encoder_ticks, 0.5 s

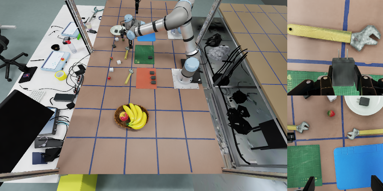R joints 94 -89 89 -92 -92 7, 502 -209 341, 4 -3 -100, -3 -100 3, 89. L joints -112 -123 -87 -61 90 -26, 569 -1 78, 0 0 -100, 7 -100 0, 35. Camera 438 1133 1019, -2 -48 -88, -100 -1 3
3123,1034,3057,997,1007,2124,89,771,654,1056,1351,3074,1747,35

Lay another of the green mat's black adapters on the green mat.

3123,1034,3057,997,1007,2124,89,706,863,725,1471,3071,1720,22
